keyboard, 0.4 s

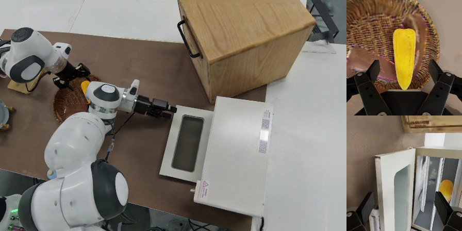R -151 853 340, 88 44 -18, 44 -90 -8, 87. L -579 825 504, 0 100 0, 89 0 46, 84. Camera 925, -16 92 36, 98 18 0

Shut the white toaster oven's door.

R> d1 f5
